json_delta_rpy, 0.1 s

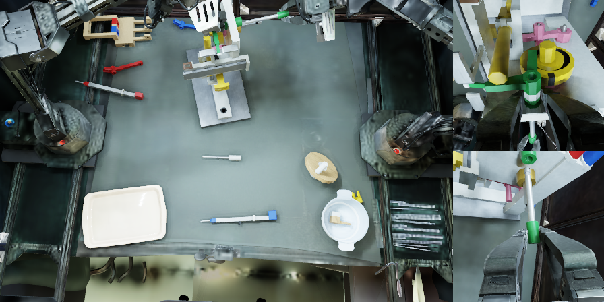R 220 -117 289, 18 76 -62, 84 20 50, 12. L 189 33 288, 7 -26 -96, 97 23 1, 18. Camera -303 -5 972, 27 2 -96, 4 -100 -1

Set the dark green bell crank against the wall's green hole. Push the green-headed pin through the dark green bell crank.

{"right": {"grip": 0.00}, "left": {"position": {"x": -0.6, "y": 0.1, "z": 1.1}, "rotation": {"roll": -0.2, "pitch": -0.1, "yaw": 0.0}, "grip": 0.00}}
